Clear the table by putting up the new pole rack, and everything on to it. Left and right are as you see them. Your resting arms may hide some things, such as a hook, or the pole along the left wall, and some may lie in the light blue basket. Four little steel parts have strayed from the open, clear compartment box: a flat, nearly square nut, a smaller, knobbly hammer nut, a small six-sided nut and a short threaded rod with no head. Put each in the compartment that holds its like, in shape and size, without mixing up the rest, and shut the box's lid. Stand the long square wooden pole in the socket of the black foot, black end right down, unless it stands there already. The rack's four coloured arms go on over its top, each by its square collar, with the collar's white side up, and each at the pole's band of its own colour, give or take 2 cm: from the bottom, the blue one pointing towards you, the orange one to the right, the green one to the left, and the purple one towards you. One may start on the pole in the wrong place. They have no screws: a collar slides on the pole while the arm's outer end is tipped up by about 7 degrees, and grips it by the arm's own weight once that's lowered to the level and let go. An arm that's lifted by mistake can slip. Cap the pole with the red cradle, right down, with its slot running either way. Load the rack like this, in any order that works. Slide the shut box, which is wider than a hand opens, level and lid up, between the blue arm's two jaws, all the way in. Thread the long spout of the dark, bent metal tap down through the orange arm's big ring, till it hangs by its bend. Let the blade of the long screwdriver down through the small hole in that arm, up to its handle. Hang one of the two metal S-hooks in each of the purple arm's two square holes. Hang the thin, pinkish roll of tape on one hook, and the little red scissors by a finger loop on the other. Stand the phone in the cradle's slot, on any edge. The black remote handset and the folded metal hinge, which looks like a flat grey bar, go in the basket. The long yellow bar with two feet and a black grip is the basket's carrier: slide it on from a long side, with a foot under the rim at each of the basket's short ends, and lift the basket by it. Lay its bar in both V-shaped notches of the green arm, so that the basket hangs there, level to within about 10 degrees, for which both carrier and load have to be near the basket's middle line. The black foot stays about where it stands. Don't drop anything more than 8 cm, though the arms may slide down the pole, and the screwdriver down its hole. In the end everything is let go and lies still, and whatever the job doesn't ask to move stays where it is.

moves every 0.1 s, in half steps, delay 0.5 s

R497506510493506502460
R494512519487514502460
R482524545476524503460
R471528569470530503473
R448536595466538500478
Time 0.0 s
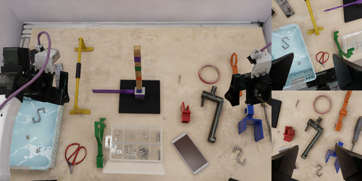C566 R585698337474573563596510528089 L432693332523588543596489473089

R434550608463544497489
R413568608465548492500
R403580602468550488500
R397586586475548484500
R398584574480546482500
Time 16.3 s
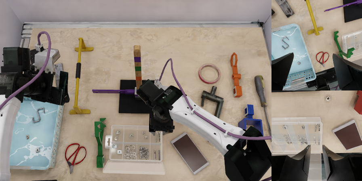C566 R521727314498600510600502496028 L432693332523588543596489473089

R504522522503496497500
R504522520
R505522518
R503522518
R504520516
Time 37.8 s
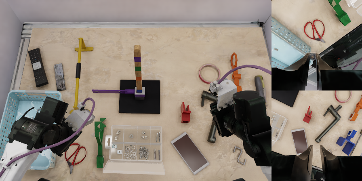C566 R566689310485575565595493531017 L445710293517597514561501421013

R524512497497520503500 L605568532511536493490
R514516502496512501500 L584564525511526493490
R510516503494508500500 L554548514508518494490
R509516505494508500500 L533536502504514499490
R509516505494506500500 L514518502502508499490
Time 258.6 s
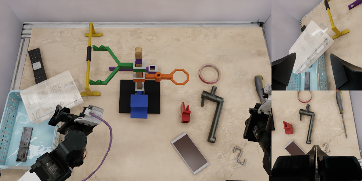C566 R583684307511567573599500485000 L445701322488522597571570493078

L492534519504498549500
L485532514505496547500
L480530511503496547500
L471534508502494551500
L466540502498492554500
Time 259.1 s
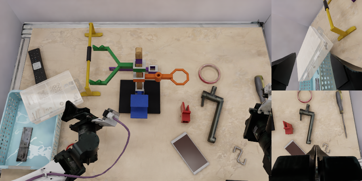C566 R583684307511567573599500485000 L449708328485514598545589494078

L465542498494494546500
L467538492493496538500
L471518491498496522500
L478510491498498512500
L482508490497498510500
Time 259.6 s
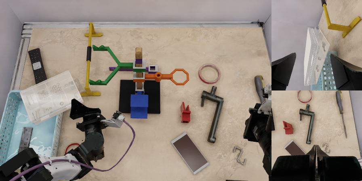C566 R583684307511567573599500485000 L448716331481509598517598494078

L484510491496498507500
L484512491496498507500
L484514491494498507500
L485514493494498507500
L490512497494500505500
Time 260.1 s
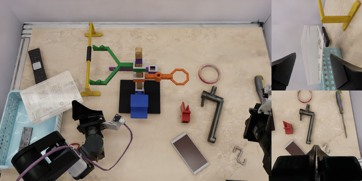C566 R583684307511567573599500485000 L446719331478507597503600494078

L496510499
L500508500
L502506501
L502506501
L502504501
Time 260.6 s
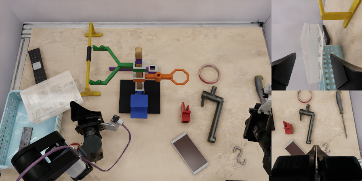C566 R583684307511567573599500485000 L444720330477507597502600493078

L502504501
L504502501
hold
hold
hold
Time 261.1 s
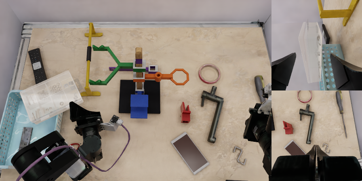C566 R583684307511567573599500485000 L443720330477508597501600492078

hold
L502496513502500499500
L503494526504502499500
L499492544
L501486561506502500500
